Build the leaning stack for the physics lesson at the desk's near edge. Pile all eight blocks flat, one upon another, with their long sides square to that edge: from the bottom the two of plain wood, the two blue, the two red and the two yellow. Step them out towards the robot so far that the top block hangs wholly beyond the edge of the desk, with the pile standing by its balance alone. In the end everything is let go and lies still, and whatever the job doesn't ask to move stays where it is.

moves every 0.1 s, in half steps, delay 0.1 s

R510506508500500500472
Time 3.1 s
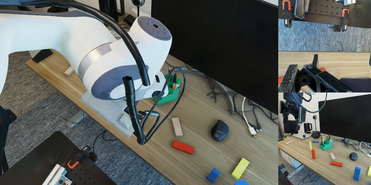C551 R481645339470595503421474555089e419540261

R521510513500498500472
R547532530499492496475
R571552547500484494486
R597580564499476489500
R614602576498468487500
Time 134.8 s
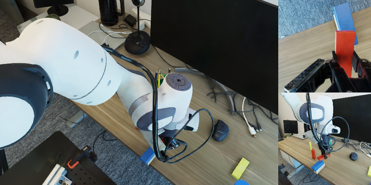C551 R517699346497600499439499579030e446557301

R428514470502450494490
R447524476503464492490
R464534482503474492490
R480534485503484492490
R492532491502492494490
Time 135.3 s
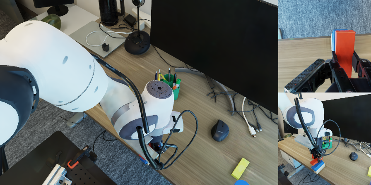C551 R508703343497600499425498566030e444554299

R503528492502496494490
R508528496502498494490
R509524497502498494490
R507520498502498494490
R508514501502498494490
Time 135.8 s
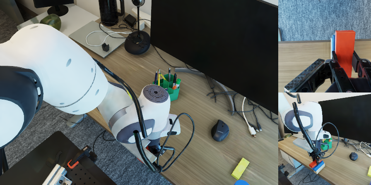C551 R508705342497600498424499565030e445555299

R508512501502500494490
R508510501502500494490
R508510501502500494490
R506510500
R503510499
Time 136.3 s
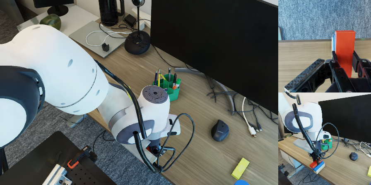C551 R509706342499600499424500565030e445556300

R501506498
hold
hold
hold
hold
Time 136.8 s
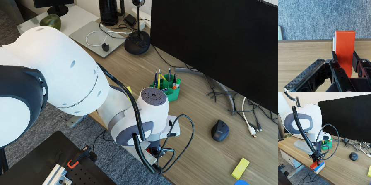C551 R509707342499600499424500565030e445556300

R497496501
R497496501
R497496501
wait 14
R500500500500500500518
R500500500500500500518
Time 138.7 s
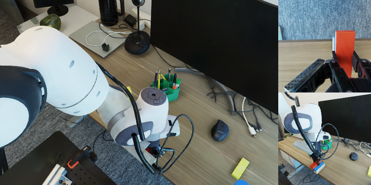C551 R509707342499600499424500565030e445556300

R500500500500500500518
R500500500500500500509
hold
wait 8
R500500500500500500507
R500500500500500500507
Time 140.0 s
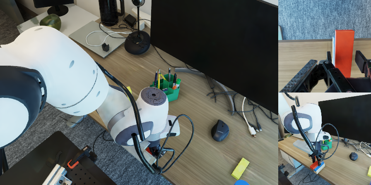C551 R509707342499600499424500565050e445556300

R500500500500500500505
hold
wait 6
R500488500500500500506
R500476500500500500506
R497450509503498497500
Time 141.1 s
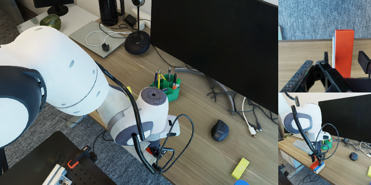C551 R509706342500600500424500565061e444555299

R492426516506498494500
R479416546518496485500
R465414573525496477500
R453434598533496469500
R445456617538496466500
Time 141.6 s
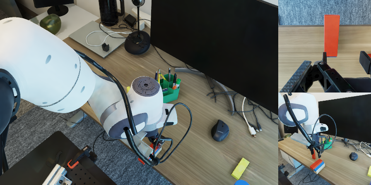C551 R506692355511598515422499563061e439550295

R444486612535496470500
R453508603532498473500
R470528579524498478500
R489544559518498483500
R505554535510500489500
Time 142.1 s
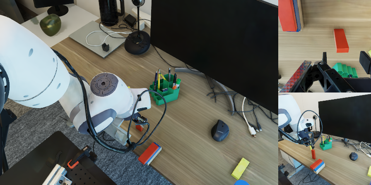C551 R495691372523592532421499561061e436550296

R514558521504500493500
R516550514
R516540516
R515528520
R515520520
